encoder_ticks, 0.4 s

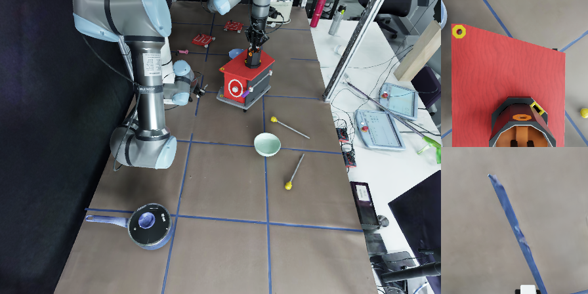R joints 6 -79 112 -54 85 197, 211 -96 62, 16 42 -89, -93 36 1, 15. L joints -41 -161 -87 -61 -118 -113, 504 -35 332, -1 -1 -100, 80 -60 0, 12. Camera 404 -1125 1024, -3 57 -82, 100 7 1
2111,1153,3326,1429,3020,4293,15,1576,220,1059,1354,702,765,12

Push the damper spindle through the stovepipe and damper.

2112,1151,3338,1420,3022,4293,0,1576,220,1059,1354,702,765,0
